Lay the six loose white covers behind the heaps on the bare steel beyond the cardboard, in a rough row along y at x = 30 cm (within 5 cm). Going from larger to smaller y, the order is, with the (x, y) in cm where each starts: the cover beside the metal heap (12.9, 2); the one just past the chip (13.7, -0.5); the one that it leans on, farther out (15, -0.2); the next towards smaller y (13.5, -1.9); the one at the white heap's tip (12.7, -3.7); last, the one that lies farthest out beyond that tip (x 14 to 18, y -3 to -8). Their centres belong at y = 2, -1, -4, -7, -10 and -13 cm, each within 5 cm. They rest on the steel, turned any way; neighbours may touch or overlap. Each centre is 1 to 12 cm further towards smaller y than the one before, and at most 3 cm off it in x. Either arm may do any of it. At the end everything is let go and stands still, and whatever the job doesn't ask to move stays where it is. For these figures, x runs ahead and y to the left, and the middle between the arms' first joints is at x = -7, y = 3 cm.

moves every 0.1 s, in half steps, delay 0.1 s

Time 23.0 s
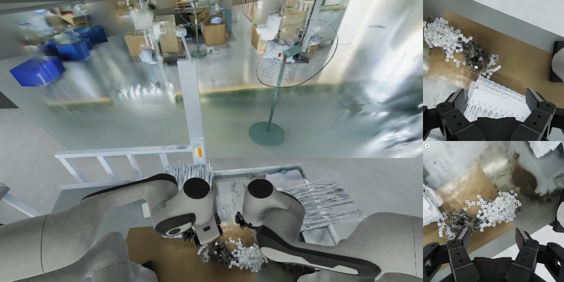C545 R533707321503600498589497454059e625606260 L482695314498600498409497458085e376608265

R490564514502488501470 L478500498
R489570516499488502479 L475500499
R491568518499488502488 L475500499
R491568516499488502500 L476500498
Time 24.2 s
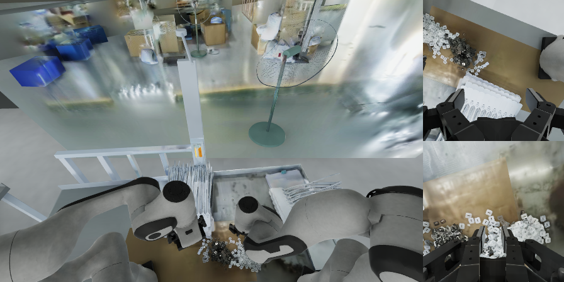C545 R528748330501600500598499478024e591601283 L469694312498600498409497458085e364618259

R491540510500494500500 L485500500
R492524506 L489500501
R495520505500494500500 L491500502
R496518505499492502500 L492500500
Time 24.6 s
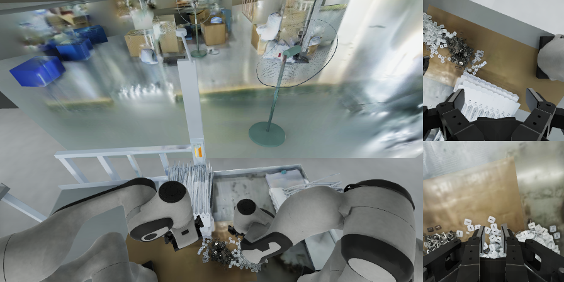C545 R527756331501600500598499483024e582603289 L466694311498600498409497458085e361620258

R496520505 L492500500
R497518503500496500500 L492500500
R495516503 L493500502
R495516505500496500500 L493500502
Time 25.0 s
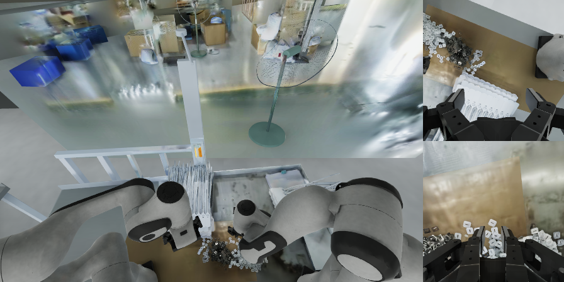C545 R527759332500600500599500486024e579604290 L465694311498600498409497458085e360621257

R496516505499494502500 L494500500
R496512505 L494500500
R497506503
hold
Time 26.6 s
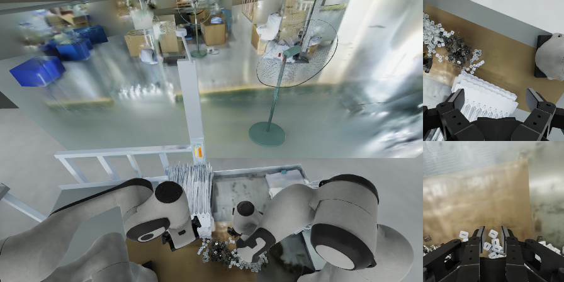C545 R527766334500600499599500489024e571608295 L464694311498600498409497458085e360622256

R500512500
R498508499
R498504499
R500504500
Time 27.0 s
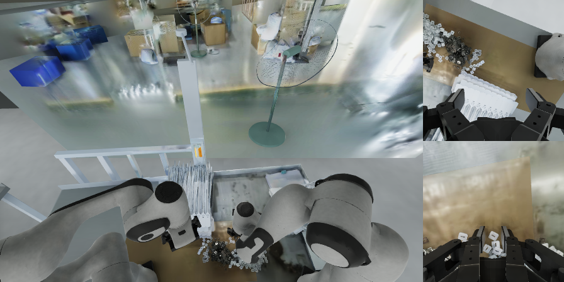C545 R527768334500600499599500489024e569609297 L464694311498600498409497458085e360622256

R501504502
R499504502
R499504502
R499504502
R499504502
R499504502
R499504502
R499504502
R499504502
R499504502
R499504502
R499504502
R499504502
R499504502
R499504502
R499502502500500500476
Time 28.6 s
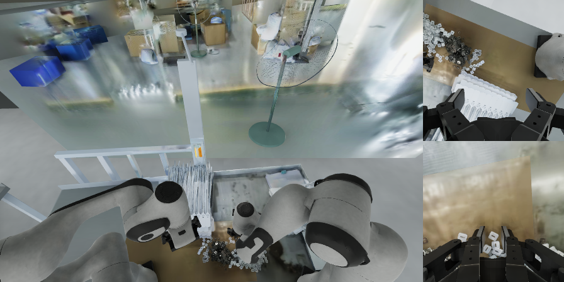C545 R527768334500600499599500489024e569609297 L464694311498600498409497458085e360622256

R499502502500500500476
R498502501502500501479
R498504499502500499485
R502490499501500498485
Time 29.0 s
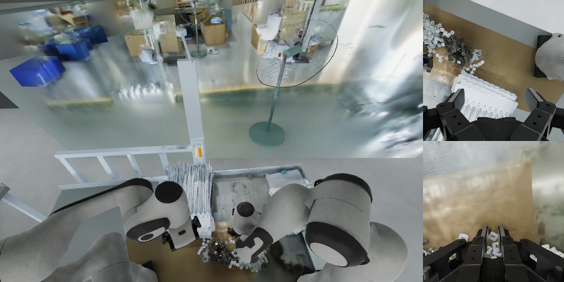C545 R526768334499600500599501489015e569609297 L464694311498600498409497458085e360622256

R502478499500500500485
R502478499
R502486499
R505498497
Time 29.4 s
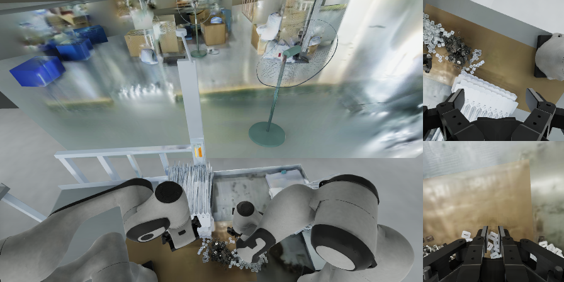C545 R526766334499600500599501489015e571608295 L464694311498600498409497458085e360622256

hold
R499496502
R500496500
R502496501
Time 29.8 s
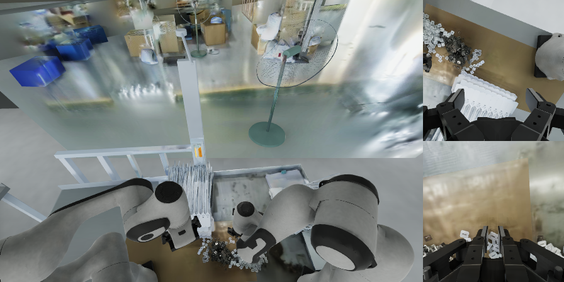C545 R527766334499600500599501489015e571608295 L464694311498600498409497458085e360622256

hold
hold
hold
hold
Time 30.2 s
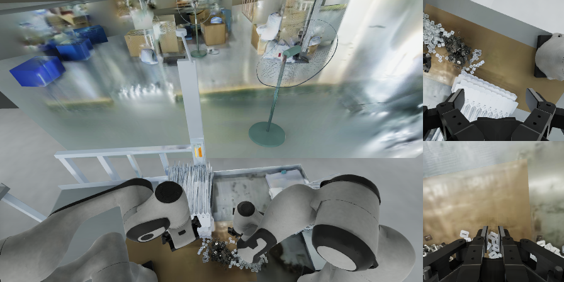C545 R527765334499600500599501489015e572608295 L464694311498600498409497458085e360622256

hold
R509490519500498500490
R519478536501496498490
R532478558
R533484561498496499490
R530494556
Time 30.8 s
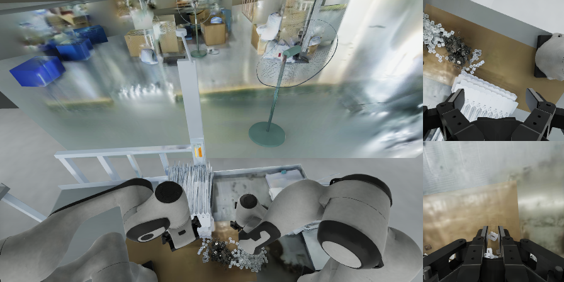C545 R531762342500600500600500491015e576606295 L464694311498600498409497458085e360622256

R530498556500496500490
R529502560
R530504558500496500490
R531508560
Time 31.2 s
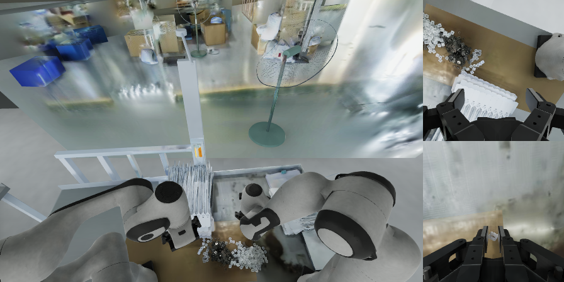C545 R538761354500600500600500493015e578607299 L464694311498600498409497458085e360622256

R525508552498496499490
R522512548
R515508535
R512510526
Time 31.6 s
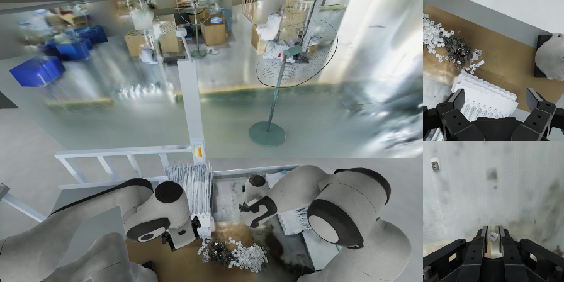C545 R544762364501600500600499495015e577609304 L464694311498600498409497458085e360622256

R509514521499498502490
R509516521
R507512519
R505508514500498500490
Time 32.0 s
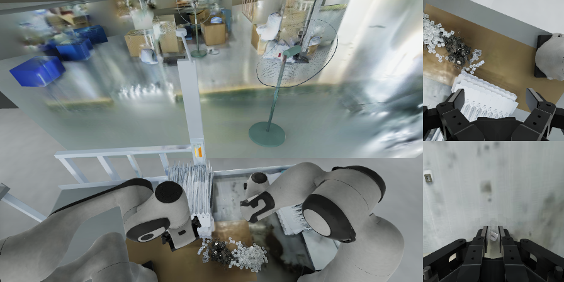C545 R546764369500600499600500496015e577610307 L464694311498600498409497458085e360622256

R503508513
R502508509
R500512506
R498514506500498500490
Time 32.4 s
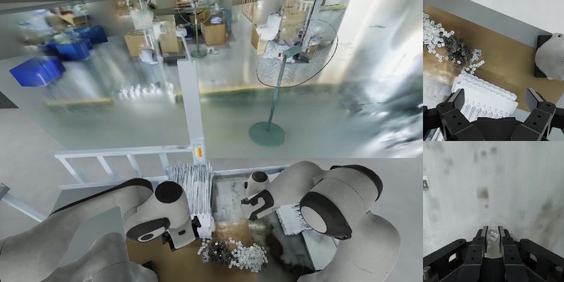C545 R547765371500600499600500496015e576611309 L464694311498600498409497458085e360622256

R498516506
R500510506
hold
hold
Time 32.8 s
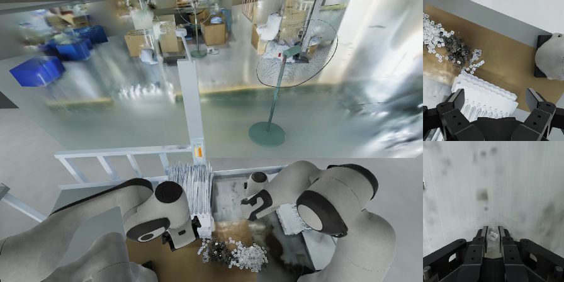C545 R548767371501600499600499497015e575612310 L464694311498600498409497458085e360622256

hold
hold
hold
hold
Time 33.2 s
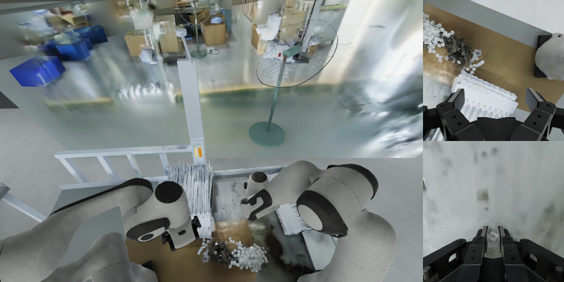C545 R547767371500600499600500497015e575612310 L464694311498600498409497458085e360622256

hold
R500500500500498500514
R500500500500498500510
R495492495500500500510
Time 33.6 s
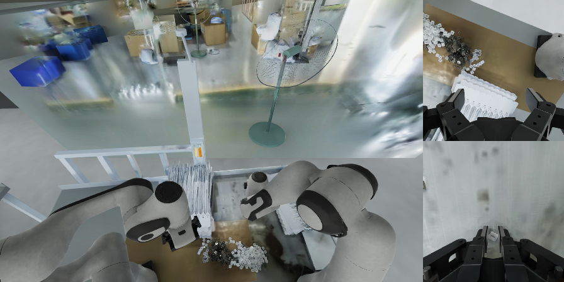C545 R547767371500600499600500498018e575612310 L464694311498600498409497458085e360622256

R492484492
R473476470500496500500
R461474452
R468482458
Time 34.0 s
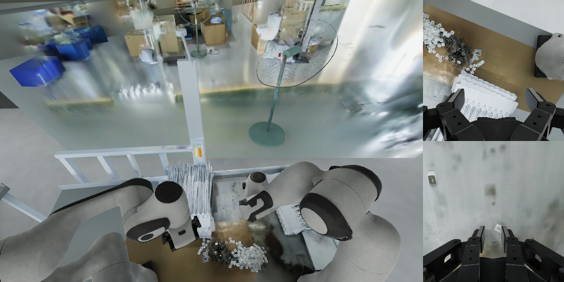C545 R544764368500600499600500499025e576611308 L464694311498600498409497458085e360622256

R471490461500498500500
R470492459
R455490444500496500500
R450492441
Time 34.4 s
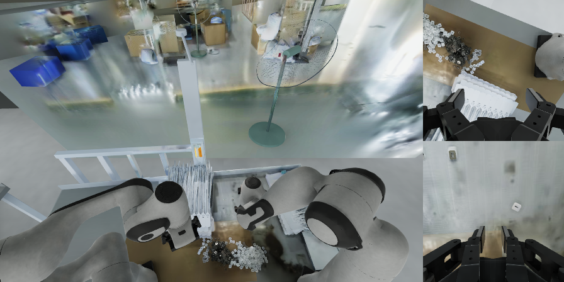C545 R536762359500600499600500501025e575609303 L464694311498600498409497458085e360622256

R458498449500498500500
R459500452501496498500
R456502449
R458504449
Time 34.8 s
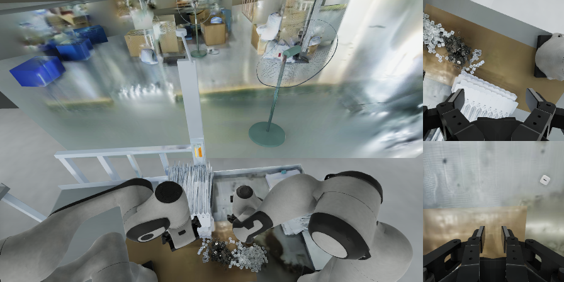C545 R526762348500600499600500503025e573608299 L464694311498600498409497458085e360622256

R466504457500498500500
R476504473
R481506478
R482510481502498501500
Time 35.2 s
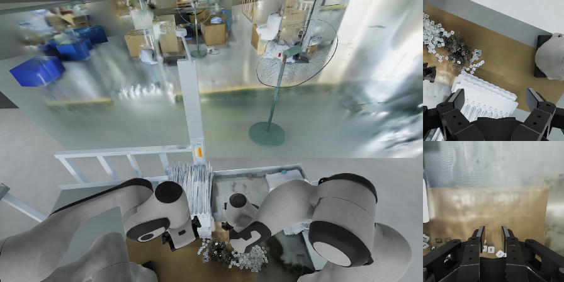C545 R519762341500600499600500504025e571609297 L464694311498600498409497458085e360622256

R482510481
R487508486
R492504490501498498500
R490504491
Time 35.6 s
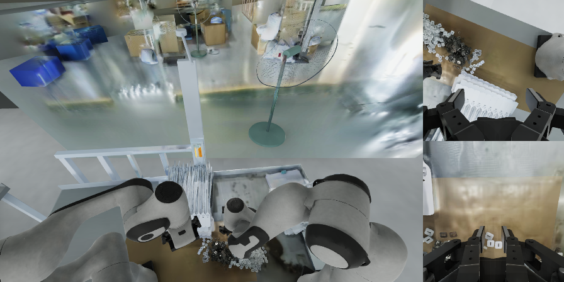C545 R516764337499600500600501505025e568609296 L464694311498600498409497458085e360622256

R494504492
R497506495
R497510495500498500500
R497512495
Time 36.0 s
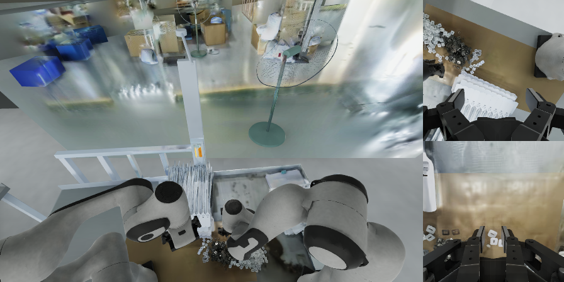C545 R515765336500600500600500506025e567610296 L464694311498600498409497458085e360622256

R497508497
hold
hold
hold
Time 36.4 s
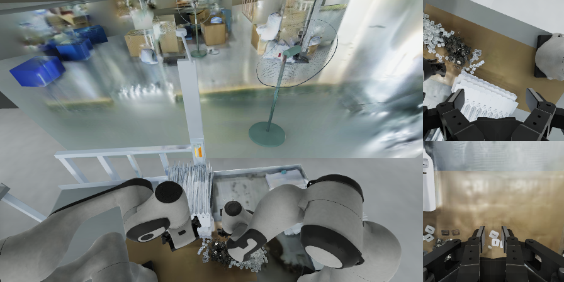C545 R514766335500600500600500506025e566611297 L464694311498600498409497458085e360622256

hold
R502502501
R502506501
R502508501
R500508500
R498506501
R498506501
R498506501
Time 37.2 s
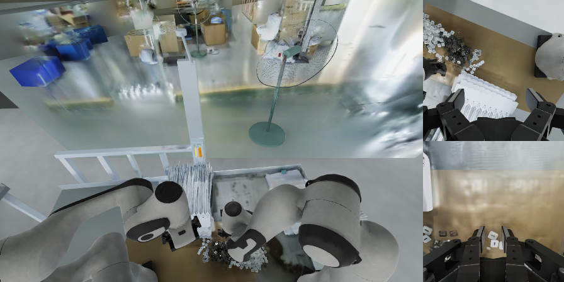C545 R515768335500600500600500507025e565611298 L464694311498600498409497458085e360622256

R500504500
R500502500500500500475
R500502500500500500475
R500504500500500500479
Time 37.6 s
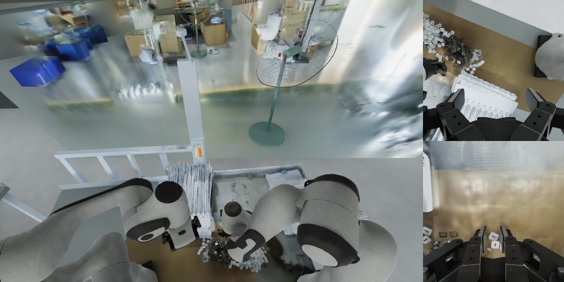C545 R514768335500600500600500507018e565612298 L464694311498600498409497458085e360622256

R502504501500500500486
R502496509500500500486
R500488515500500500486
R500488515
R496490505
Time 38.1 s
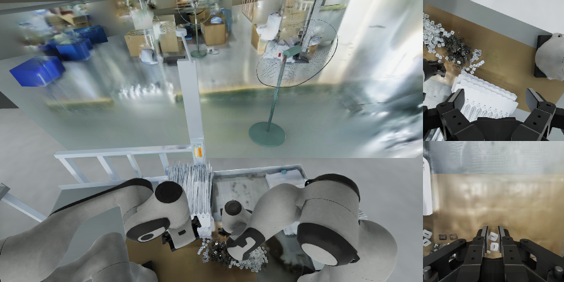C545 R515767337500600500600500506014e565612298 L464694311498600498409497458085e360622256

R497496495
R499496498
hold
hold
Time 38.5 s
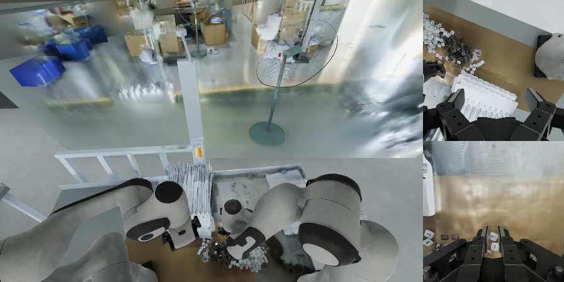C545 R514767337500600500600500507014e565611298 L464694311498600498409497458085e360622256

hold
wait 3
R504490509500516500490
R507482519500532500490
R513476537500536500490
